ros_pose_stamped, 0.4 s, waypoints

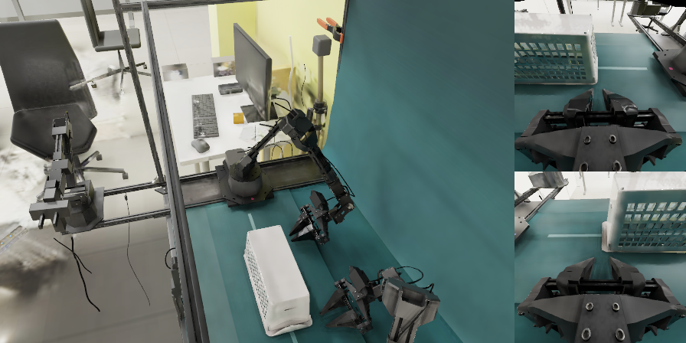R 80 -138 18, -90 -1 -43, 0 100 -3, 33. L 91 163 31, -90 1 -44, 1 100 1, 20. Camera -261 -604 1009, 22 74 -64, 96 -28 0
right_pose: {position: {x: 0.0803, y: -0.1375, z: 0.0182}, orientation: {x: -0.010, y: -0.846, z: 0.014, w: 0.533}}
right_gripper: {position: 0.0330}
left_pose: {position: {x: 0.0908, y: 0.1630, z: 0.0310}, orientation: {x: 0.000, y: -0.849, z: -0.007, w: 0.528}}
left_gripper: {position: 0.0198}

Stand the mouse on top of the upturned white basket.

right_pose: {position: {x: 0.0954, y: -0.1413, z: 0.0634}, orientation: {x: -0.002, y: -0.848, z: 0.003, w: 0.529}}
right_gripper: {position: 0.0333}
left_pose: {position: {x: 0.0974, y: 0.1771, z: 0.1146}, orientation: {x: -0.029, y: -0.889, z: 0.013, w: 0.457}}
left_gripper: {position: 0.0200}
